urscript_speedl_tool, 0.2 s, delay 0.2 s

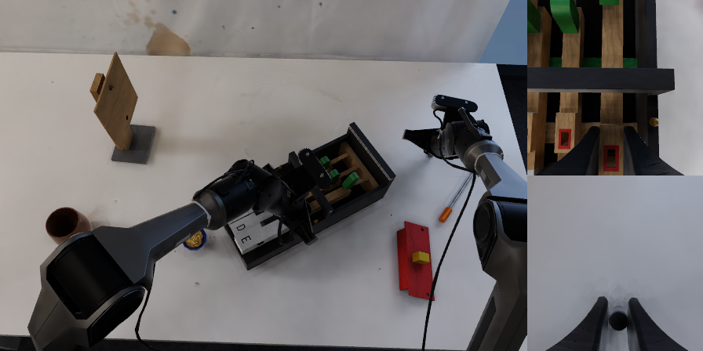R 385 834 508, 15 88 45, 95 -1 -30, 13. L 70 766 324, 39 90 20, 47 -1 -88, 16. Camera 875, 0 89 46, 100 0 0

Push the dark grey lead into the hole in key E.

speedl(in_tool([-0.016, -0.003, 0.017, 0.00, 0.00, 0.00]), a=5) # right
rq_move(198) # right
speedl(in_tool([-0.076, -0.002, -0.047, 0.00, 0.00, 0.00]), a=5) # left
rq_move(255) # left
